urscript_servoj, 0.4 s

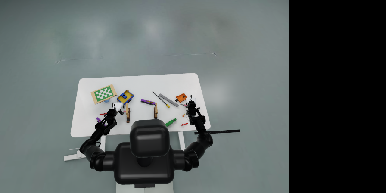R joints 38 -32 48 57 -118 26 -18, 500 -381 11, 10 34 -94, 95 -30 0, 13, tips -44 125 182, -48 163 202, -49 123 148, -68 130 138, -88 137 128. L joints -24 19 -55 -89 113 -27 34, 444 175 50, 3 -52 -86, 100 4 1, 32, tips 36 110 189, 39 178 200, 43 125 148, 65 130 140, 85 134 133. Camera -90 -7 1309, 47 0 -88, -1 -100 0
servoj([0.6624, -0.5552, 0.8381, 0.9908, -2.0652, 0.4503, -0.3104]) # right
rq_move(219) # right
set_thumb([-0.044, 0.125, 0.182]) # right
set_index([-0.048, 0.163, 0.202]) # right
set_middle([-0.049, 0.123, 0.148]) # right
set_ring([-0.068, 0.130, 0.138]) # right
set_little([-0.088, 0.137, 0.128]) # right
servoj([-0.4159, 0.3251, -0.9679, -1.5538, 1.9776, -0.4659, 0.5879]) # left
rq_move(170) # left
set_thumb([0.036, 0.110, 0.189]) # left
set_index([0.039, 0.178, 0.200]) # left
set_middle([0.043, 0.125, 0.148]) # left
set_ring([0.065, 0.130, 0.140]) # left
set_little([0.085, 0.134, 0.133]) # left

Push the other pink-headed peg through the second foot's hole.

servoj([0.6635, -0.5659, 0.8439, 1.0102, -2.0582, 0.4663, -0.3178]) # right
rq_move(242) # right
servoj([-0.4183, 0.3495, -0.9919, -1.5853, 1.9471, -0.4965, 0.5888]) # left
rq_move(158) # left
set_thumb([0.036, 0.111, 0.189]) # left
